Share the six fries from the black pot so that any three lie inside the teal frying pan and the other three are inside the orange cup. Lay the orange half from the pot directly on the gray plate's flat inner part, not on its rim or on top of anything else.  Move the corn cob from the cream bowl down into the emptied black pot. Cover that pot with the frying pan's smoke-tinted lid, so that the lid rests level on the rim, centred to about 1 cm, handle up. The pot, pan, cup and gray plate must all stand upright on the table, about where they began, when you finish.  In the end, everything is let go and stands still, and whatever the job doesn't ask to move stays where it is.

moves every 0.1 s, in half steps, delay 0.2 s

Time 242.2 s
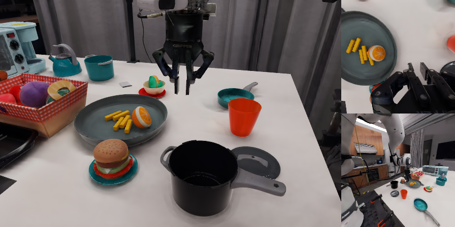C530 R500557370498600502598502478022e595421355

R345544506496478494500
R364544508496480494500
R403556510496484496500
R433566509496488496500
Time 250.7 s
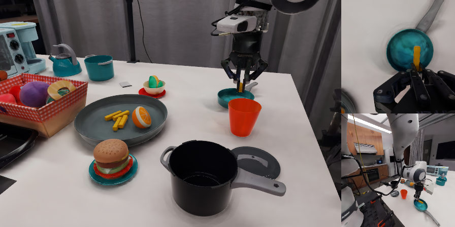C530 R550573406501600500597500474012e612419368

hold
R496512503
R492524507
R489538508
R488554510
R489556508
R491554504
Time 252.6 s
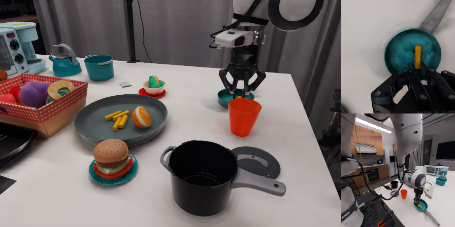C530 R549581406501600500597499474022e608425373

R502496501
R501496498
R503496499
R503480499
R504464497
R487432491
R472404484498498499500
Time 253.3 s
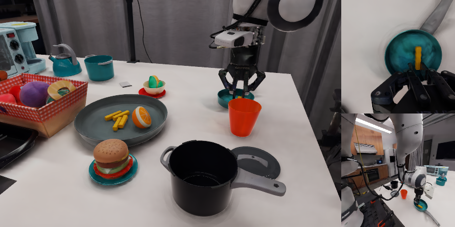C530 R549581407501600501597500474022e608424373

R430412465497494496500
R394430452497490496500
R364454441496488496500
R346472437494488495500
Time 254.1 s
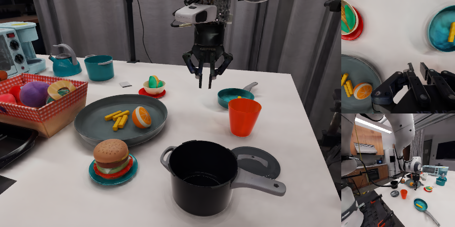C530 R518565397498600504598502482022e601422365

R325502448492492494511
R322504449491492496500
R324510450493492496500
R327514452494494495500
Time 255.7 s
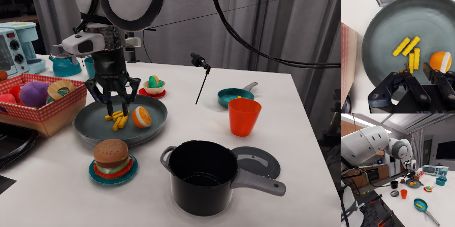C530 R461575379500600501600500491036e569460361

hold
hold
hold
hold
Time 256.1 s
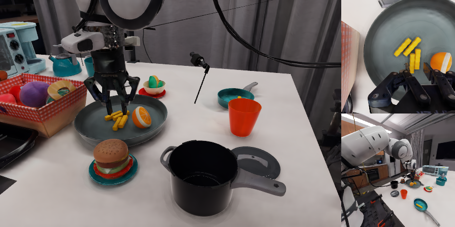C530 R461575379500600502600500492036e569460361

hold
R495510497
R489518499
R489528499
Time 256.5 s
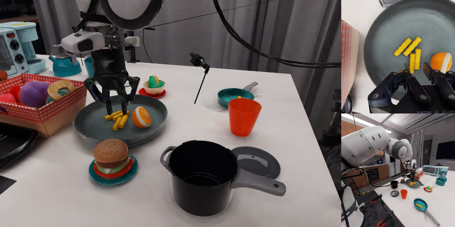C530 R461575379500600501600500493036e568460361

R490534497
R494534495
R496530496
R496524498
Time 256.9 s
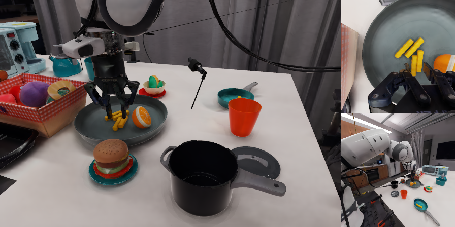C530 R460579380500600500600500493036e568463361

R497520501
R496516503
R498516504
R496510503
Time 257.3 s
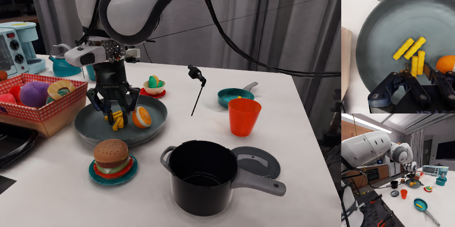C530 R461582379501600499600499493036e567466361

R494506504
R494504504
R494504504
R494504504
R494504504
R494504504504498502463
R496504503504498502463
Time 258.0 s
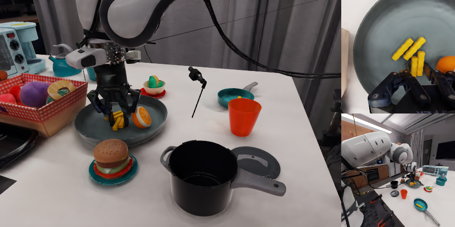C530 R461583379501600499600499493036e567467361

R499506502502500501467
R504506502501500498477
R504506502501500498477
R504506502501500498477
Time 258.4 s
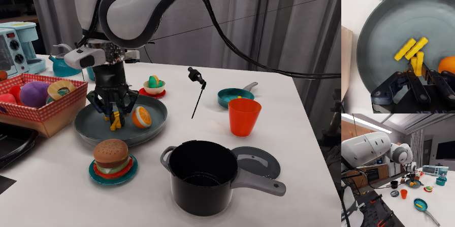C530 R460583379500600500600500493023e567467361

R504506502
R504506502
R504506502
R504506502
R504490500
R506474501
R506434501
R507394499
R533358496501504498490
R564336487497506496490
R625356477496514494490
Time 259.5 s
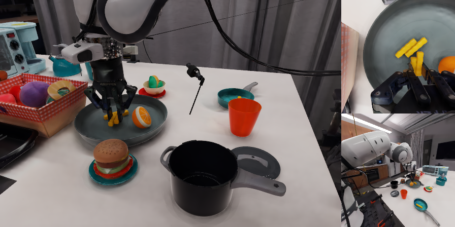C530 R458578380499600502600501493023e568463360

R675384471495520493490
R714426466497524492490
R732456459496526494490
R741472455498528495490
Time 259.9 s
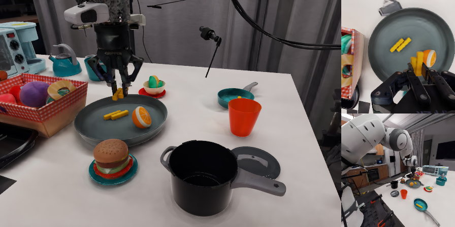C530 R467561381498600501599502489023e576446362

R742476453500530496490
R740474454502530496490
R737472455502530496490
R726476459502528496490
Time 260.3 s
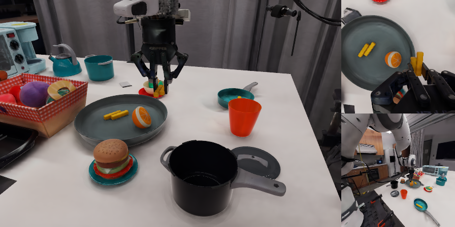C530 R494559378499600499598500478023e591427361

R714480461504528497490
R687488466505524498490
R663494469505520498490
R630496473504514497490
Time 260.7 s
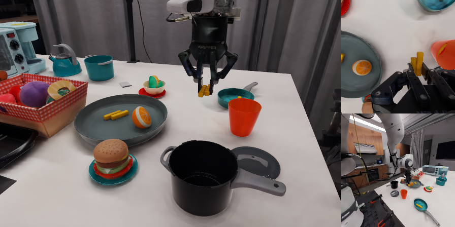C530 R521559374499600498594500466023e604415354

R606496477504510497490
R574492481504506497490
R552490486
R538490487
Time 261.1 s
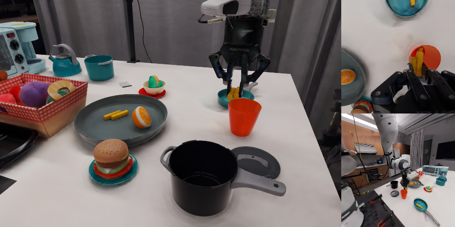C530 R536560372499600499591500460023e610409348

R532490489
R530492490
R530492490
R527492491
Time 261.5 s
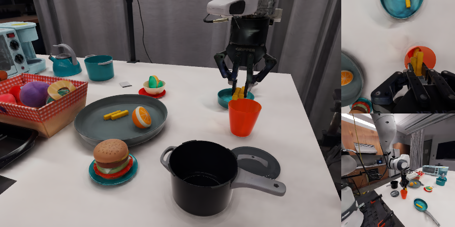C530 R538560372500600499591500459023e611408346

R518492496
R510494498
hold
hold
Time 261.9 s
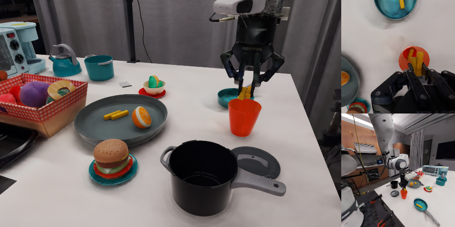C530 R542559370500600500591500459023e613407344

R496504500
R496504500
R496504500
R496504500
R496504500
R496504500
R496504500
R496504500
R496502500
R495502502
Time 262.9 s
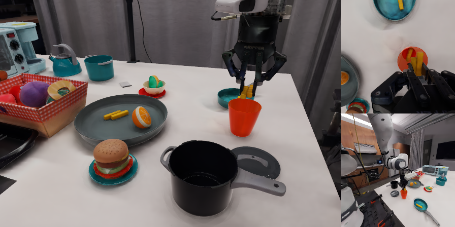C530 R542558370501600501591500459023e613407343

R496500503
hold
hold
hold
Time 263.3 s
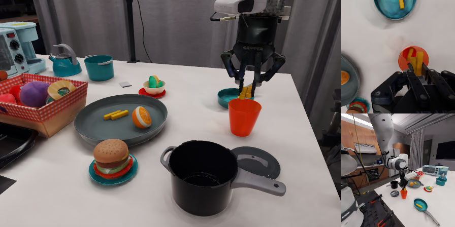C530 R542559370500600500591500459023e613407343

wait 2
R495512502
R488524501
R486538502
R484550496
R491550491
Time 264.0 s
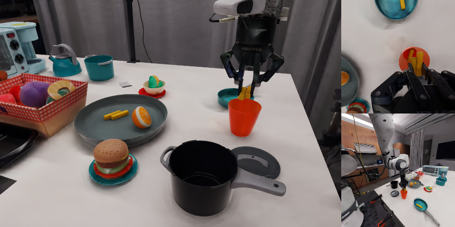C530 R541560371500600500592500460023e612408345

R498544490
R500528491
R496514494
R494504495
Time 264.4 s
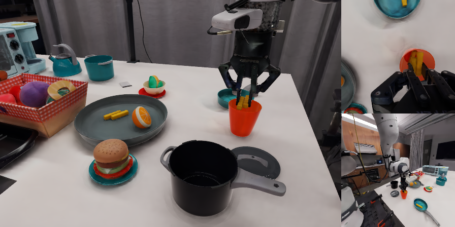C530 R541566371501600499592499460023e609411350

R494500495
R494498495504504500514
R496500496504504500510
R496500496503504499510
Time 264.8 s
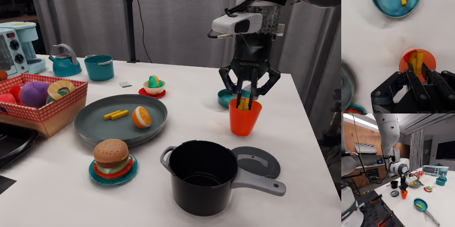C530 R541568371501600499592499460023e608412352

hold
hold
hold
hold
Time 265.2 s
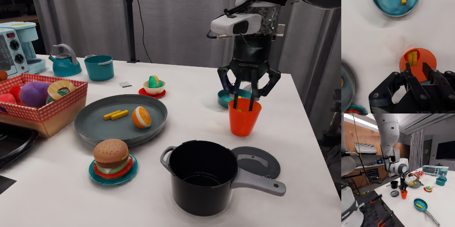C530 R541568370501600500591499459033e607412351

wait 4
R503484499
R504468500
R487440504500502500500
R471416508500504500500
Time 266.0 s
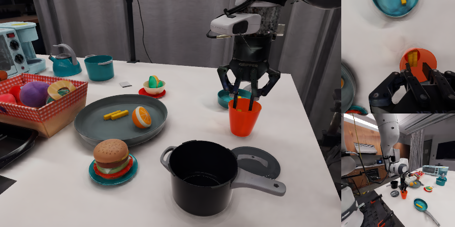C530 R540567370500600500591500458033e607411351

R427426522501510498500
R388446531501516498500
R357476536497522496500
R335504536496526496500
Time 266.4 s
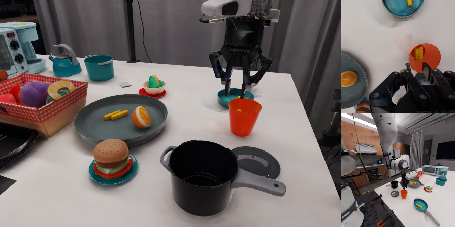C530 R533558372499600502589502454033e609410348

R327528539494528495500
R322542543494528495500
R321548545493528496507
R320546547496528496507
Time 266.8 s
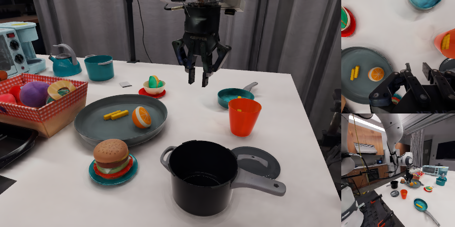C530 R510554377499600503583503444033e600416353

R319544546496528496505
R316540547496528496500
R324538544497528496500
R330536545496526498500
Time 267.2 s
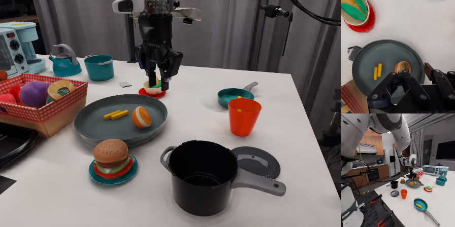C530 R486559383499600502574502433040e585432359

R353542539496522498500
R371546534496520498500
R402556527496514500500
R425566521495510502500
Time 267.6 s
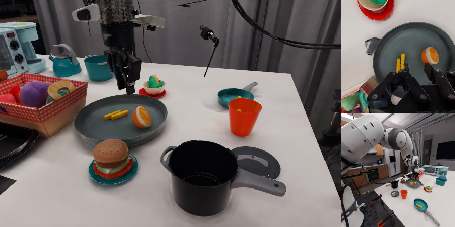C530 R465563388501600502566501425040e572451360

R462560514495506502500
R489552508495504502500
R500532504496504500500
R497510505
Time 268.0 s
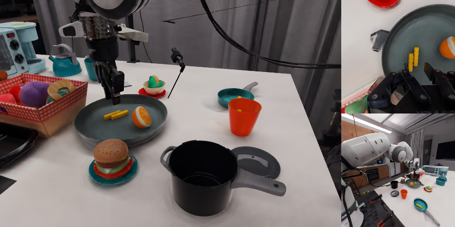C530 R456572390501600502563501422040e565467358

R491498504
R489496504
R492498503
R493500501
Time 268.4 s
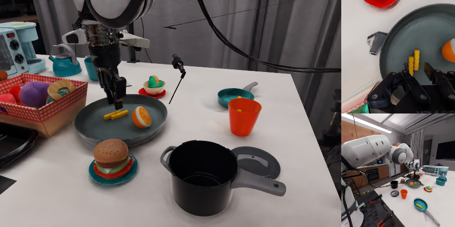C530 R457575391502600502562500421040e565470358

R496502500
R496502498
R499502497
hold
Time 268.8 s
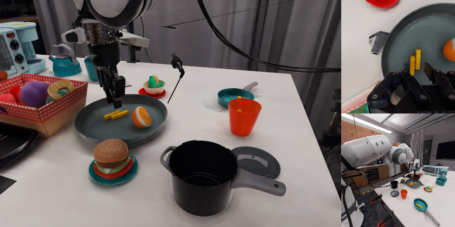C530 R456575391501600502561501421040e565470358

hold
hold
hold
hold
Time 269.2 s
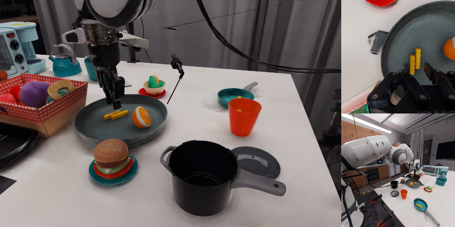C530 R456575391501600501561500420040e565471358

R500508500
R498516499
R496526498
R496534498
R496534498
R496534500
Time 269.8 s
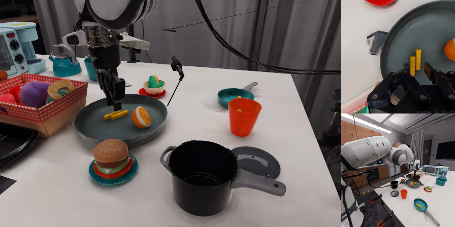C530 R456577391501600500561500420040e565472358

R495528502
R495524502
R495518502
R495516502
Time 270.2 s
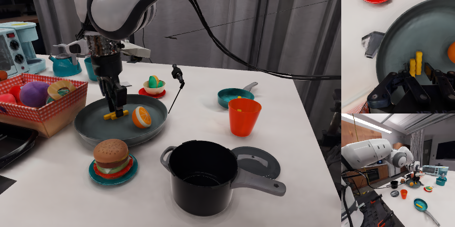C530 R457582391502600500561498420040e564476358

R493510501
R493506501
R493504501
R493504501
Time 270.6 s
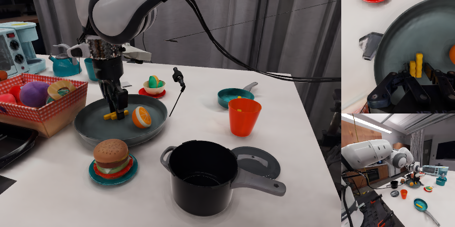C530 R457584391502600500561498420040e564477358

R493504501
R493504501
R495504502501498503460
R497504501499498502460
R500504500500498500463
R504506497498498499473
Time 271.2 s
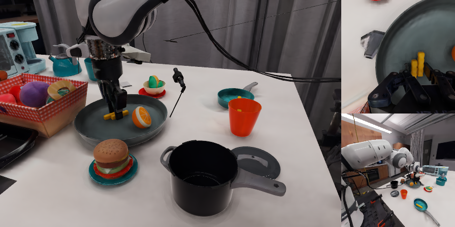C530 R456583391501600500561500421032e564477358

R504506497498500499476
R504506497498500499476
R504506497498500499476
R504506497
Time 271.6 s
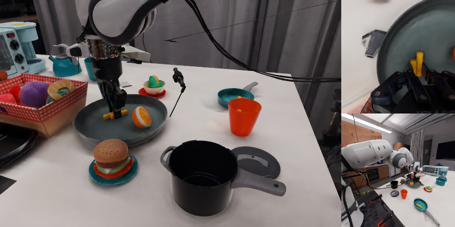C530 R456583391500600501562500421024e564476358

R504506497
R504506497
R504506497
R505490498
R506476496
R506440496
R506402496
R541386507
R581382516499498497490
R633408528500496496490
R669434537499494497490
R694454536499492497490
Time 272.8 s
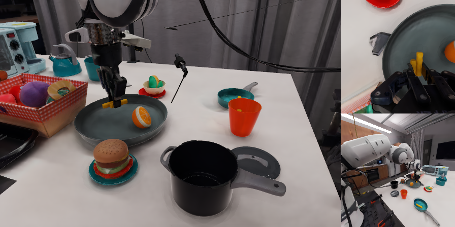C530 R458574393500600500562501422024e567467360

R710464531499492497490
R711464525501492498490
R708462521501492498490
R705460519503492499490
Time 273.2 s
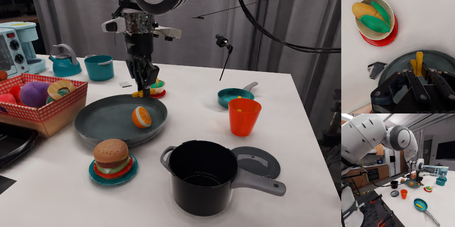C530 R480572403500600499564499423024e578449368

R700458519503492499490
R698460520504490500490
R692462522504490500490
R679470522504492502490
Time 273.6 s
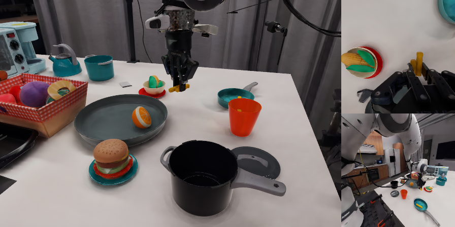C530 R507571410501600498566498425024e591435371

R666480520504492502490
R638492515502494501490
R614500508503494499490
R586500498504494500490
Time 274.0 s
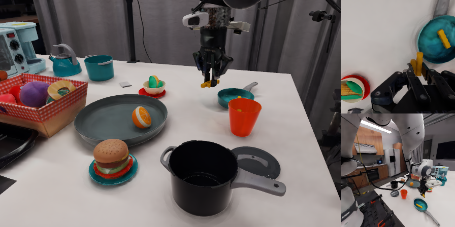C530 R531572416501600498569498427024e603427372

R569498492504494500490
R547488490506496501490
R533480492507496499490
R523474494507496499490
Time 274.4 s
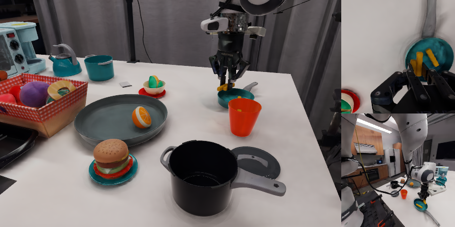C530 R542576418500600497570498428024e607426374

R518470496507496499490
R517470497507496499490
R517472497507496499490
R515476496
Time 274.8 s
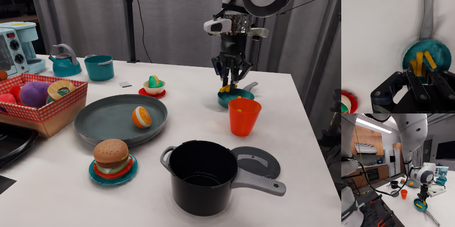C530 R544576417500600497570498429024e608425374

R513482497
R510490498
R504496500
hold
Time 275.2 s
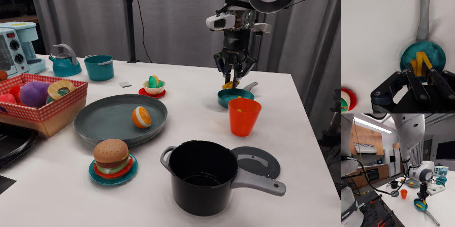C530 R545573417500600500572500430024e609423371

R496506503
R495506502
R495506502
R495506502
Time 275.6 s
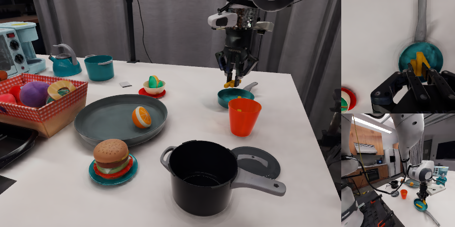C530 R546572417501600501572500430024e610422370

R495506502
R495506502
R495506502
R495504502
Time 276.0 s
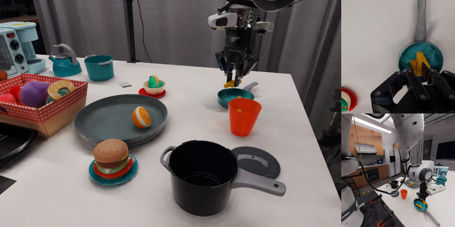C530 R546572417501600501571500430024e609422370

R495502502
R496500504
R496500503
hold
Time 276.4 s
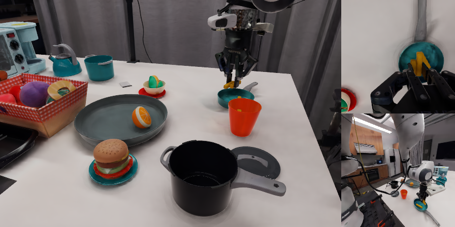C530 R546573416500600500571500430024e609422371

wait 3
R495510502
R491520504
R490536506
R490548506
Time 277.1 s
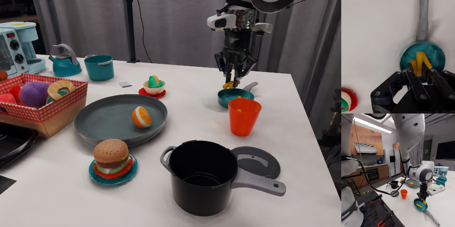C530 R546573417500600500571500430024e609423371

R498548504
R505542498
R504526500
R502512501
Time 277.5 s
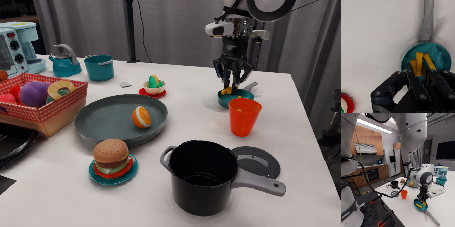C530 R545579417501600500571499430024e607426374

hold
R498498504
R498498504502502501514
R501498503502502501511
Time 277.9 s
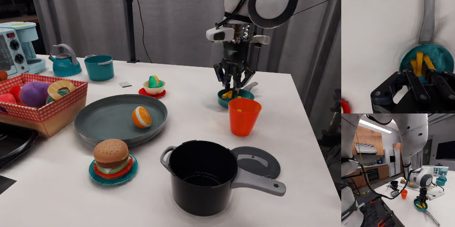C530 R546581417501600499571499430024e606428376

R501498503500502500511
hold
hold
hold
